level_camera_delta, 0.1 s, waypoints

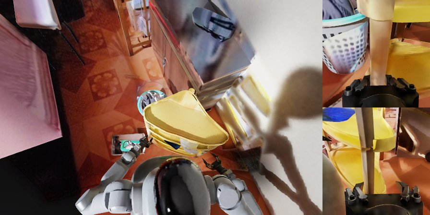R 343 1358 131, -47 55 69, 83 1 56, 74. L -84 1420 293, 48 59 65, 80 0 -60, 31. Camera 1559, 0 93 36, 100 0 0

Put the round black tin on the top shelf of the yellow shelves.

R538506516499509498501 L500500500499500501469
